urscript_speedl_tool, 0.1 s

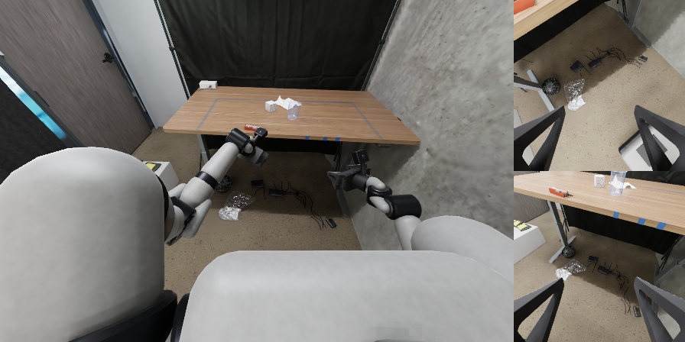R 332 464 455, -30 40 87, 94 -4 35, 89. L 1 493 572, 33 79 53, 78 10 -62, 89. Base. Camera 513, 0 72 70, 100 -1 0

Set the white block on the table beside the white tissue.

speedl(in_tool([0.016, -0.042, -0.032, 0.24, 0.08, 0.09]), a=5) # right
rq_move(2) # right
speedl(in_tool([0.053, 0.044, 0.012, -0.24, -0.06, 0.09]), a=5) # left
rq_move(3) # left
set_base([0.000, 0.000, 0.00])
